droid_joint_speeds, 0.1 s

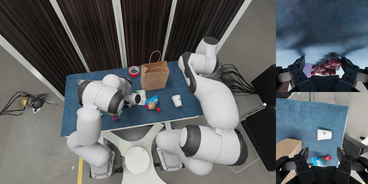R joints -2 -27 -18 -136 -9 110 21, 381 -409 359, 0 0 -100, -99 -16 0, 60. L joints -37 28 8 -137 78 135 -23, 458 156 16, 41 63 -66, -84 55 0, 76. Camera -133 -22 1202, 47 -3 -88, -9 -100 -2

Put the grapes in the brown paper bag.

[0.00, 0.00, 0.00, 0.00, 0.00, 0.00, 0.00, 0.29, -0.09, 0.08, 0.01, 0.03, 0.03, -0.18, -0.11, 0.11]
